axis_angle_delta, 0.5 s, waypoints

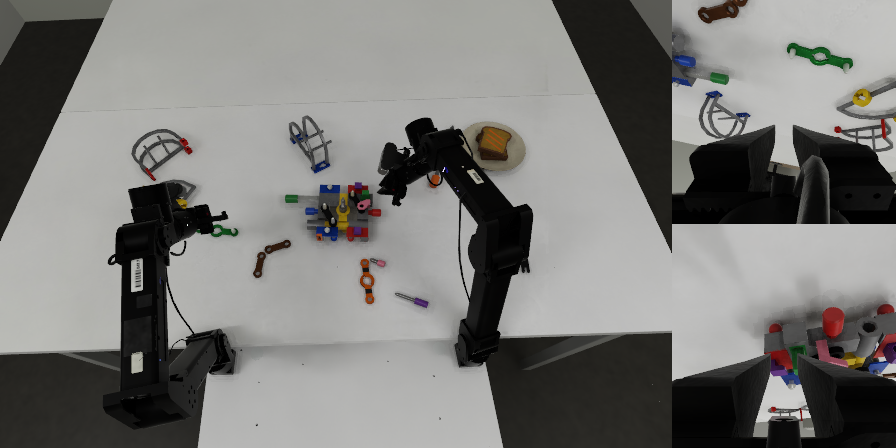R 397 -111 76, 12 55 -82, -96 28 5, 23. L 270 304 174, 64 -15 -75, -1 98 -20, 17. Camera -170 9 908, 49 0 -87, -3 -100 -2

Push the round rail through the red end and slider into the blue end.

right position: 1.5 -3.3 -0.9; rotation: -0.29 0.11 -0.95 22.9; gripper: 2.4
left position: 0.0 0.0 0.0; rotation: -0.34 0.10 -0.94 0.8; gripper: 1.8
